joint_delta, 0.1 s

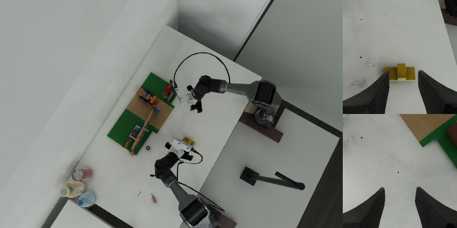R joints 12 106 -69 22 52 -51, 344 -160 66, 6 28 -96, 76 -63 -14, 40. L joints -21 110 -61 -61 60 102, 268 26 70, -19 -71 -68, -96 0 27, 38. Camera 291 131 1440, 8 -14 -99, -86 -50 0

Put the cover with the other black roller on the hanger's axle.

R500500498500501499501 L488514508484484516499
